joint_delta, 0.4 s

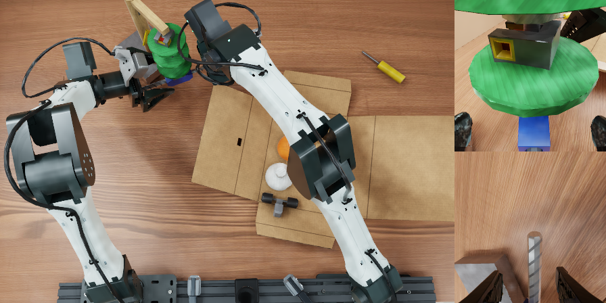R joints 35 145 138 -55 8 100, 510 65 99, 46 17 -87, -81 -32 -49, 41. L joints 11 128 80 -10 74 60, 478 185 99, 34 -90 -26, -94 -34 -5, 78. Camera 20 2 890, 32 4 -95, -1 -100 -5

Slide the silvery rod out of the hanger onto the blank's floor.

R490512479534489496499 L485498484548501431500
